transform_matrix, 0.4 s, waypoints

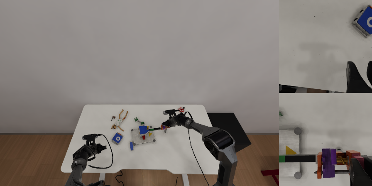R 414 -132 146, 34 9 -94, 19 -98 -3, 10. L 223 360 186, 41 0 -91, 15 -99 7, 20. Camera -49 76 1019, 67 2 -75, 1 -100 -2
right matrix: 0.922 0.186 0.339 0.414 0.165 -0.982 0.090 -0.132 0.350 -0.028 -0.936 0.146; gripper: 0.010
left matrix: 0.899 0.149 0.411 0.223 0.165 -0.986 -0.003 0.360 0.405 0.071 -0.912 0.186; gripper: 0.020

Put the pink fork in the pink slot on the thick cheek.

right matrix: 0.922 0.186 0.339 0.414 0.165 -0.982 0.091 -0.132 0.350 -0.028 -0.936 0.146; gripper: 0.000
left matrix: 0.899 0.149 0.411 0.223 0.165 -0.986 -0.003 0.360 0.405 0.071 -0.911 0.186
